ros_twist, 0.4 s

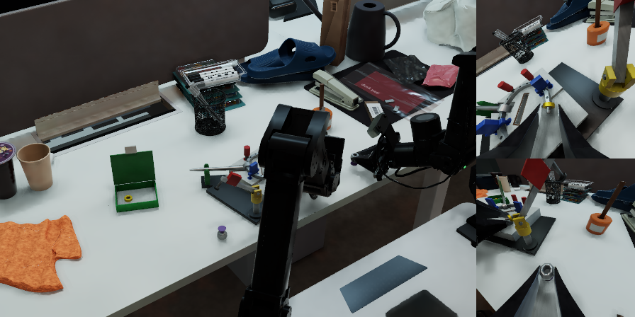R 313 -207 37, 82 45 -36, 49 -87 2, 20. L 367 -44 47, 87 -21 -44, -38 -86 -34, 27. Camera -506 682 918, 67 -44 -60, -56 -83 0

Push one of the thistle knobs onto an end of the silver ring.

right_twist: {linear: {x: 0.006, y: -0.035, z: 0.027}, angular: {x: 0.50, y: 1.03, z: -0.48}}
right_gripper: {position: 0.009}
left_twist: {linear: {x: 0.004, y: 0.008, z: 0.063}, angular: {x: -0.05, y: 0.02, z: 0.05}}
left_gripper: {position: 0.027}
